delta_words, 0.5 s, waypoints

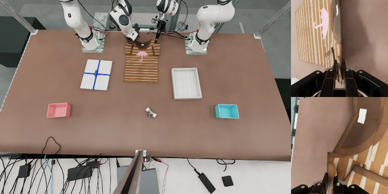R -147 965 896, 1 93 38, 16 37 -92, 13. L 100 972 887, -30 71 -63, 11 69 72, 13. Camera 1034, 0 95 31, 100 0 0

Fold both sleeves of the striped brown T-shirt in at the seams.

R left 5 down 11 away 6 tipright 1 close 12 L left 9 down 11 away 14 tipaway 1 tipleft 1 close 13
